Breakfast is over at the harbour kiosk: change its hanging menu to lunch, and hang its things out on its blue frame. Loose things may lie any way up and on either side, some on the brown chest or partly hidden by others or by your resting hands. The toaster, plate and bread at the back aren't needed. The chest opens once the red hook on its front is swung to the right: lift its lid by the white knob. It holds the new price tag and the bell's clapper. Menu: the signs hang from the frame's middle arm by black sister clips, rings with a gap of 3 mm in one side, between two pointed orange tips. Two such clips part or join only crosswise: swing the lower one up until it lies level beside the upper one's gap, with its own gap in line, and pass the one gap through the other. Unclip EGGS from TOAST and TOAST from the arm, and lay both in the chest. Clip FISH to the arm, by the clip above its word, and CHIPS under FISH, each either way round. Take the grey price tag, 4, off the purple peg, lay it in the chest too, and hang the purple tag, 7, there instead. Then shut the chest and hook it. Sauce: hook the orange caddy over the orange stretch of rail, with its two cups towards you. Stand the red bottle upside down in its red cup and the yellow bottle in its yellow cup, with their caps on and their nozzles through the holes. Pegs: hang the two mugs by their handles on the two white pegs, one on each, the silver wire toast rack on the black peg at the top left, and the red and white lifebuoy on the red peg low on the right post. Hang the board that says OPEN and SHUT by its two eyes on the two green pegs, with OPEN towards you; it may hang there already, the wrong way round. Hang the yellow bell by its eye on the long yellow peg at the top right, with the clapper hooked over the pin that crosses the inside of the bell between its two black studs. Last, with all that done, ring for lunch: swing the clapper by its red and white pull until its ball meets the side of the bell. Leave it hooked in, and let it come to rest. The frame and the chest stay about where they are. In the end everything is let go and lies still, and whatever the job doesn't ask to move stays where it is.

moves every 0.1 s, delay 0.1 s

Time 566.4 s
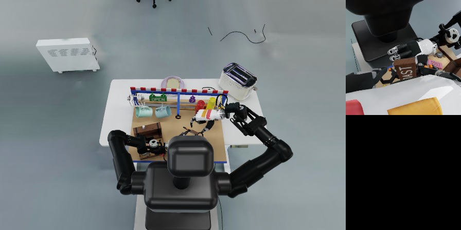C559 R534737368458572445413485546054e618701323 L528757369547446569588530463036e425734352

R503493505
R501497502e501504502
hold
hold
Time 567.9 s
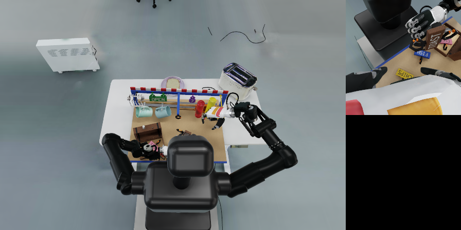C559 R552742374462581455422498563054e622701315 L517765368542466584591521463036e416736346

R528510505502509492500 L481515497488497501490
R528510505502509492500 L481515498488497501490e482505486
R530511506501510491500 L480516498487496501490e481505484
R528510505501509491500 L481514499488496500490
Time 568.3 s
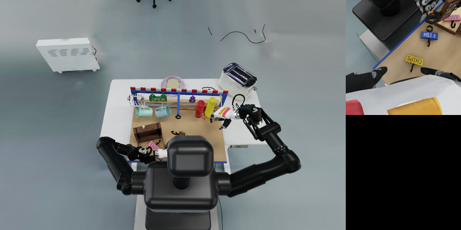C559 R565746377466587463433506574054e624702310 L509772367538483591592515465036e410737341

R528510505501508491500 L481514498488497500490
R530511506502509491500 L479516498486497501490
R527510505502509492500 L481515497488497501490
R527510504501509492500 L481514497488497501490
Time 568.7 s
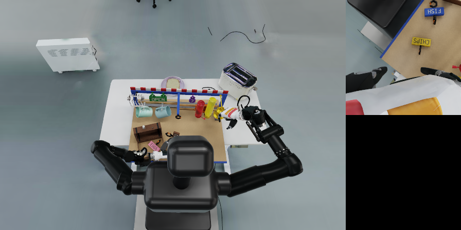C559 R577751380473591469444511582054e625702307 L501777367533500594594508467036e404737336

R530512505501510491500 L479516497486496501490
R528512505501509492500 L481514498488497501490e485501482
R528512505501509492500 L481515497488497501490e485501481
R530513506501510491500 L478515499487496500490
